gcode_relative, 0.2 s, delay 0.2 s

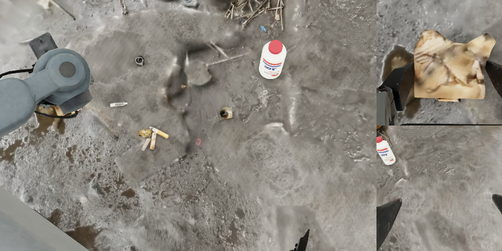R 299 -357 243, 80 11 -59, 14 -99 0, 101. L 290 265 20, 8 31 -95, 91 -41 -5, 76. Camera 129 -176 1115, 22 15 -96, 56 -83 0

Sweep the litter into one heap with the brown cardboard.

T2 G91 G1 X-8.6 Y-16.2 Z-0.5 A-0.8 B0.0 C7.6 S35.3
